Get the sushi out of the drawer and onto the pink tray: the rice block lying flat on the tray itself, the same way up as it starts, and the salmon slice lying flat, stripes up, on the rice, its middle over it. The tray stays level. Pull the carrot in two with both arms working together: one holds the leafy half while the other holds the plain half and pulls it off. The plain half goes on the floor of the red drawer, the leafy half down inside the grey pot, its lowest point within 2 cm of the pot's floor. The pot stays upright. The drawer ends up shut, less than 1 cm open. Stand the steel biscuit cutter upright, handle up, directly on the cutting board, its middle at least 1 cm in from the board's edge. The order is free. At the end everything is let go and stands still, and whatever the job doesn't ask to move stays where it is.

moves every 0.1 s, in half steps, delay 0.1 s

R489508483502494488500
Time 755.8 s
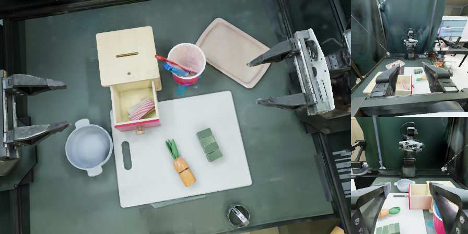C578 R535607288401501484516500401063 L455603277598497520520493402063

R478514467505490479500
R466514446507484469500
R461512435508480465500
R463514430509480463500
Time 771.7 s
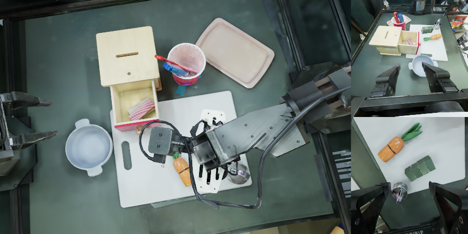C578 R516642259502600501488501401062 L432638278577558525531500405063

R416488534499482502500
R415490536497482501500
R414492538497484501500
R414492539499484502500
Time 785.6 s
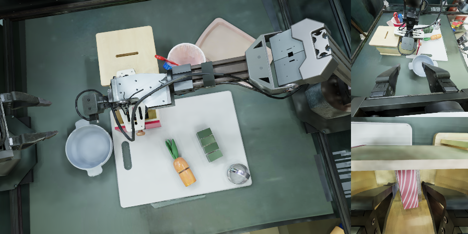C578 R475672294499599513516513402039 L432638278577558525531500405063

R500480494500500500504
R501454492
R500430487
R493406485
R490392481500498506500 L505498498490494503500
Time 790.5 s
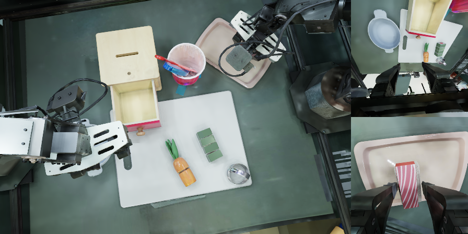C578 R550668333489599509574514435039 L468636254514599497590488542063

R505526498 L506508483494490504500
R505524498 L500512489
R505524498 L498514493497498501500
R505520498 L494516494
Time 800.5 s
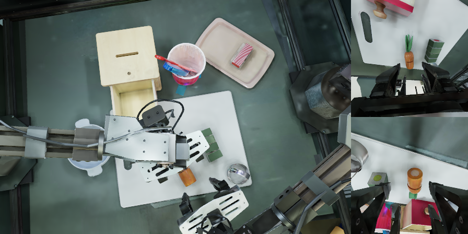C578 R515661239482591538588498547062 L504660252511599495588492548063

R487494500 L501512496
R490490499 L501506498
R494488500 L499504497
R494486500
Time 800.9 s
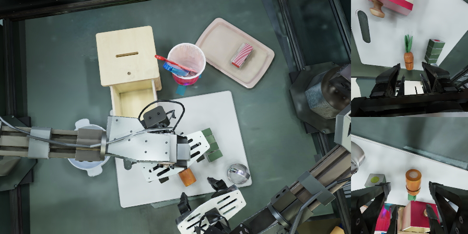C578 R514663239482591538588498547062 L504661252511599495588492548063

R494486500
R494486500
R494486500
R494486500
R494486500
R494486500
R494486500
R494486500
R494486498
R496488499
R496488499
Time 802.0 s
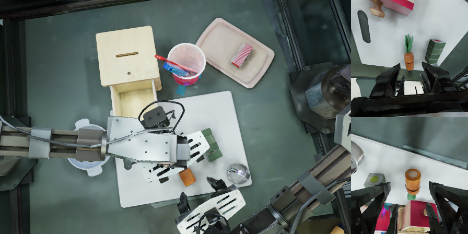C578 R513663239482591538588498547062 L504661252511599495588492548063

R496488499
R496488499
R497488497
R496488499
R497488497
R497488497
R496488499
R497488497
R496488499
R497488497
R496488499
R497488497
R497488497
R496488499
R496486499
R496488499
R496488499
R496488499
R497488497
R497488497
R490504505 L503520497
R481522512 L502542494
R481534519 L503554492
R486546522 L505554493
R491552520 L506554496
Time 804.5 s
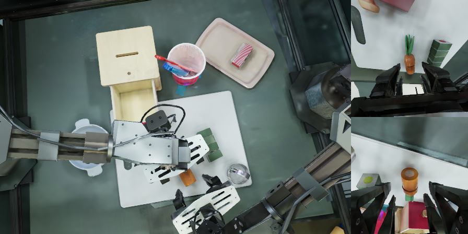C578 R510666241480591537588500547062 L505669251511599495588492547063

R493552521 L505552498
R497534514 L503532497
R501520509 L501514496
R503512503503498499460 L499504497500500500460
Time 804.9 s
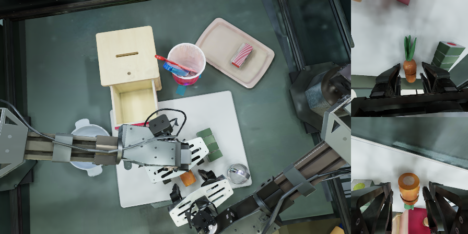C578 R509672244480591536588501547062 L505675251511599495588492547063

R504510501503498499460 L499502497500500500460
R504508501503500499460 L500502500500500500460
R504508501503500499464 L500502500500500500465
R504508501503500499464 L500502500500500500466
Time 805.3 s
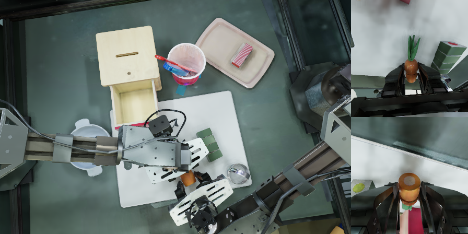C578 R509672244480591537588500547037 L505675251511599495588493547035

R504508501503500499464 L500500500500500500466
R509502493 L499496504
R513494481 L496490505
R518490474 L497486509
R521484465 L494480511
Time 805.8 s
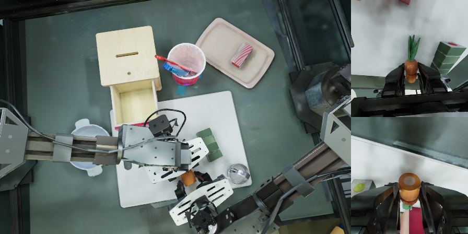C578 R509671244481590538589500546037 L505675251511599495588492548035

R524482457 L492478512
R529482449 L488478515
R528488452498494499490 L484454515
R519494464498494499490 L483426513
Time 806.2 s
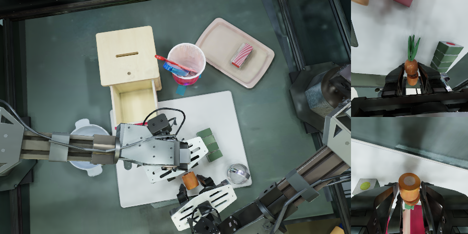C578 R512669239481590539589499546037 L503673251509599495588494547035

R503496484 L490426509
R499470491 L480410510501500496490
R498446493 L464392511503502497490
R498434495 L447398511510504497490
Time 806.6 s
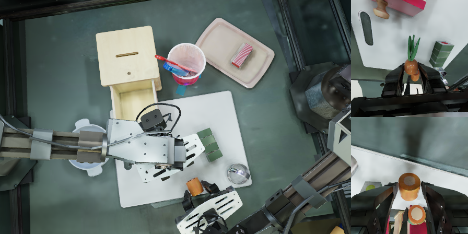C578 R513667238482590539588498547037 L499660252508600495588495547035

R494426494 L433422510513506500490
R496432494 L430444507512508502490
R491432501 L425460503514508503490
R486432510 L420472505516510503490
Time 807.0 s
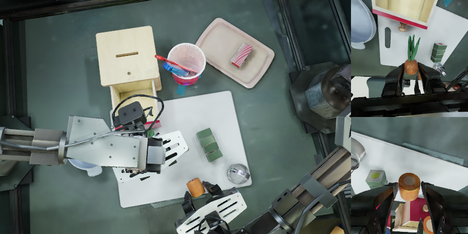C578 R513657238482590539588498547037 L487651254506600502590493542035

R484434515 L420478505516510502490
R477440530 L418482509518510504490
R471444539 L416484508518510504490
R467450546 L418488509518510504490
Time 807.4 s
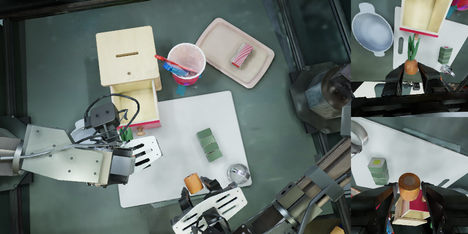C578 R510649243482590539588497547037 L473648254503599512593492536035

R466452549 L418488509518510504490
R465456551 L416490510518510504490
R463458551 L418490509517510506490
R459458555495504502490 L423506509517508506490
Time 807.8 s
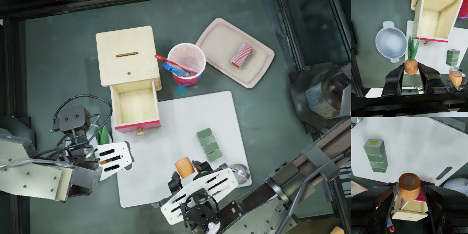C578 R505645253482591539588497547037 L459647255502598521595492529035

R453460560493506502490 L423522509515506505490
R460464552493506502490 L438524508511506504490
R459470551490510503490 L457532506508504503490
R453472553489512500490 L469544504
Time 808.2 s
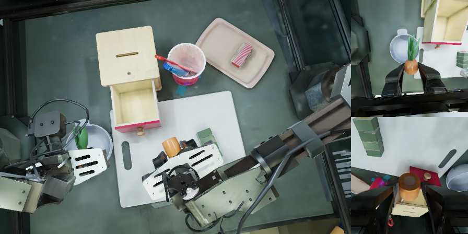C578 R497640263484592537590498543037 L447651255500596528597493525035

R459476545491510501490 L477542505
R453490549490514499490 L486524504
R448496550486516497490 L495510502
R454498541489516496490
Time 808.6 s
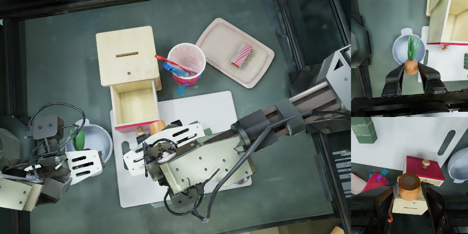C578 R490638272488594532594500535037 L445656255500596528597493525035

R451500548487520495490 L497502503
R447500547485520495490 L499502504
R454500539486516497490 L499502504
R463510538488514498490 L499502504
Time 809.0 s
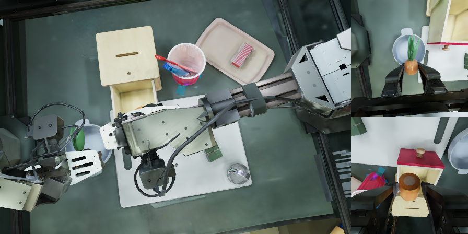C578 R481638281495596526597499523037 L445656255500596528597493525035

R468518529490510499490 L499502504
R473524522492508499490 L499502504
R480518514494506500490
R487516508
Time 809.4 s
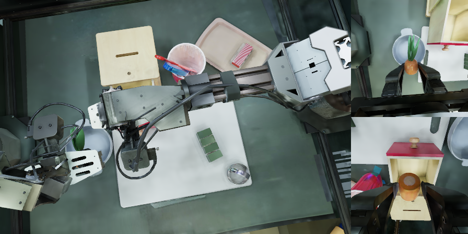C578 R477642286497598522599499516037 L445656256500596529597493525035

R490516503
R493516502
R497518501
R499520502
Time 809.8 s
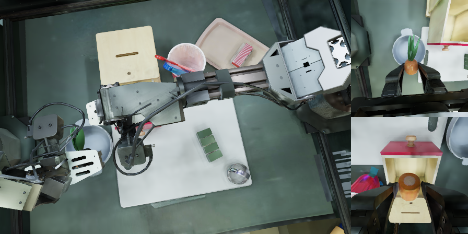C578 R476644287497598521599500516037 L445656256500596529597493525035

R501522503
R499518502
R500510500
R501506498
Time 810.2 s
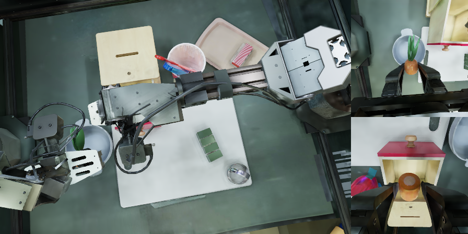C578 R475647288497598521599500516037 L445656256500596529597493525035

hold
hold
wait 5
R497520503 L499520508
R495542509 L499542515
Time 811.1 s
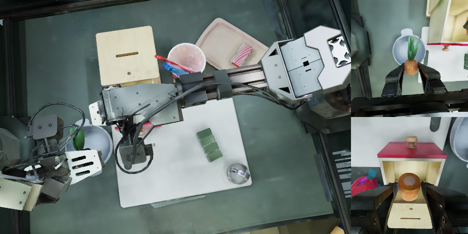C578 R476649288497598521599499516037 L445657256500596529597493524035

R495558513 L496558522
R497566516 L496560524
R498570516 L498554518
R498572516 L498548512
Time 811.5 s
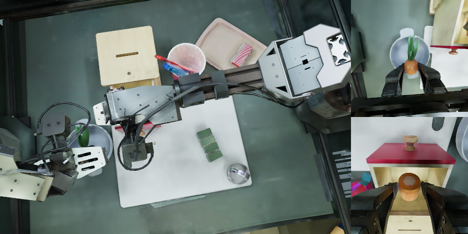C578 R475658290496598520599500516037 L444666259500596529597493524035

R499566515 L497544509
R498554512 L497544508
R499548510 L498528506
R500546511 L497514503
